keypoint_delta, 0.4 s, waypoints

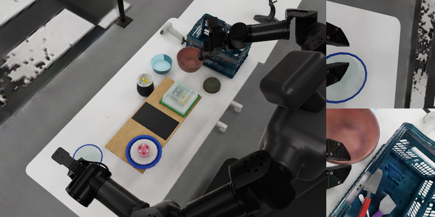R 204 1212 1016, -14 93 33, 99 12 8, 8. L -361 1208 430, -41 81 42, 58 -12 81, 31. Camera 1332, 0 86 51, 100 0 0

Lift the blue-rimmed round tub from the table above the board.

R496457493508500501493498499 L491523505505501499506500509
